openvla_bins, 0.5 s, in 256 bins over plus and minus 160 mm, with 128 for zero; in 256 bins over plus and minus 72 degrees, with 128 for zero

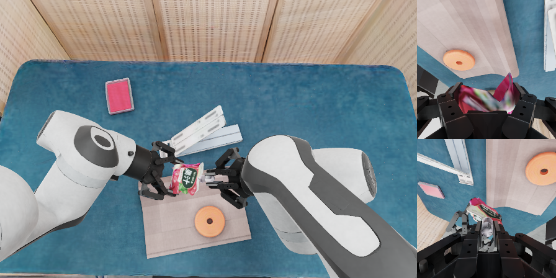R 12 91 660, -69 12 71, 16 99 -1, 16. L -82 102 745, 69 39 61, 19 -91 36, 67. Camera 866, 1 -37 -93

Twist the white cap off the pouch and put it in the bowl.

167 130 123 119 139 132 0 121 129 130 132 128 133 84
